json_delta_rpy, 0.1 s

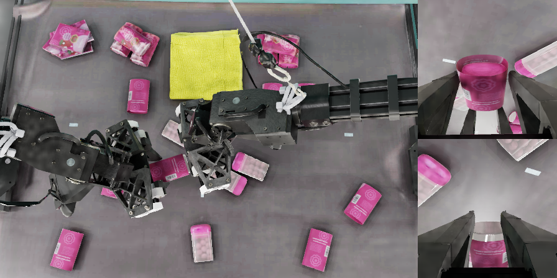R 1 38 73, -9 23 -97, -95 -32 1, 21. L -22 97 73, 13 -35 -93, 94 34 1, 41. Camera -169 6 806, 28 1 -96, 2 -100 0

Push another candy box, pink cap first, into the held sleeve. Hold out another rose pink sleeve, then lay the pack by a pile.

{"right": {"position": {"x": -0.2, "y": 1.4, "z": 0.0}, "grip": 0.32}, "left": {"rotation": {"roll": -0.1, "pitch": -0.1, "yaw": -0.1}, "grip": 0.47}}
